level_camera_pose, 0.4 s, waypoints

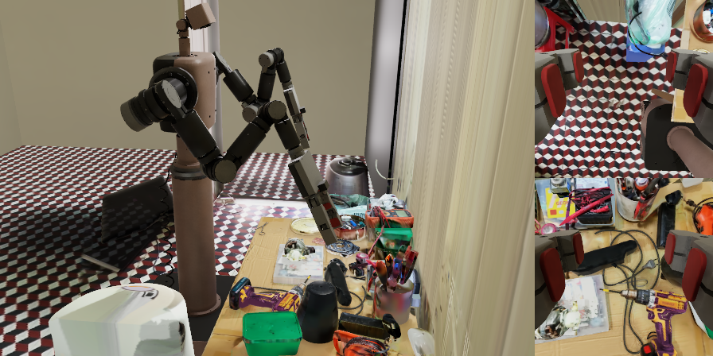R 207 682 1376, 43 89 -17, -29 -4 -96, 106. L 176 627 2184, 32 95 -4, -11 0 -99, 106. Camera 915, 0 34 94, 100 0 0
R552671594543589483471496404106 L544657796532595496489500401106

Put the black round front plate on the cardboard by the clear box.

R577686613563575481479492403106
